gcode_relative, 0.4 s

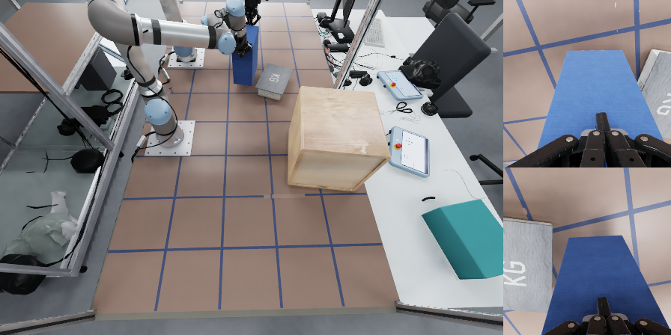R 407 3 263, 7 36 -93, -98 21 1, 0. L 454 238 266, -7 -36 -93, 98 -20 0, 1. Camera 421 -1124 993, 3 49 -87, 100 -3 2

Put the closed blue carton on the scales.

T1 G91 G1 X1.2 Y-0.3 Z22.4
T2 G91 G1 X0.6 Y-0.1 Z22.1 A0.0 B0.0 C0.0 S0.3
